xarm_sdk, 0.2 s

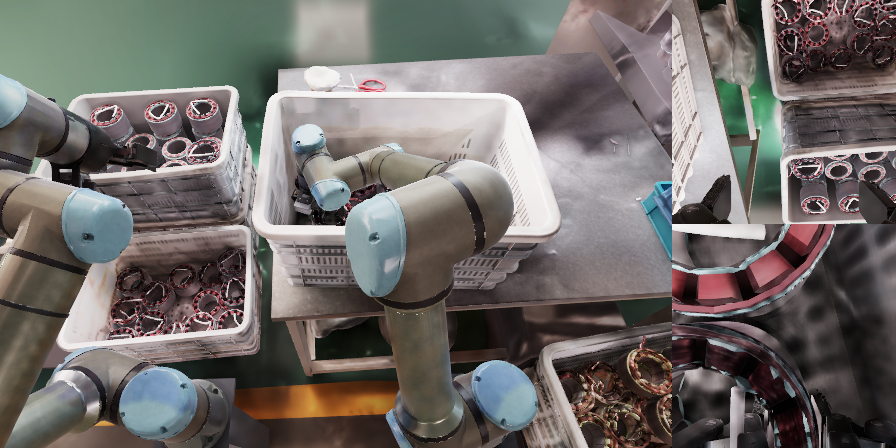R 516 37 37, 0 0 -100, 34 94 0, 34. L 374 362 430, 47 -1 -88, 3 100 0, 88. Camera -124 -23 982, 54 1 -84, -2 -100 -2
right.set_servo_cartesian([515.9, 36.9, 37.0, 180.0, 0.2, 160.3])
right.set_gripper_position(326)
left.set_servo_cartesian([373.5, 362.0, 430.5, -179.9, 28.1, 178.5])
left.set_gripper_position(850)

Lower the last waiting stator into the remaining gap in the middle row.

right.set_servo_cartesian([516.0, 36.9, 37.7, 180.0, 0.0, 160.3])
right.set_gripper_position(328)
